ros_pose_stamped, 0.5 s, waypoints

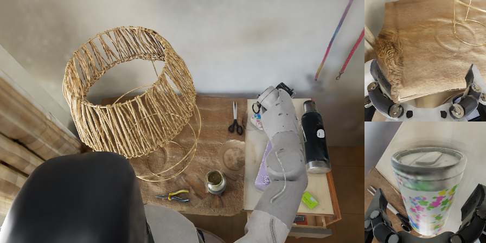R 648 -391 40, 39 -7 -92, -67 -71 -23, 125. L 247 343 140, 93 -25 -28, -25 -97 4, 126. Camera 2 -198 1086, 49 16 -86, 8 -99 -14
right_pose: {position: {x: 0.6476, y: -0.3911, z: 0.0397}, orientation: {x: -0.903, y: 0.380, z: -0.196, w: 0.043}}
right_gripper: {position: 0.1248}
left_pose: {position: {x: 0.2474, y: 0.3431, z: 0.1405}, orientation: {x: 0.795, y: -0.089, z: 0.592, w: 0.093}}
left_gripper: {position: 0.1262}

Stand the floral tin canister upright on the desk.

right_pose: {position: {x: 0.6470, y: -0.3891, z: 0.0294}, orientation: {x: -0.904, y: 0.381, z: -0.190, w: 0.043}}
right_gripper: {position: 0.0700}
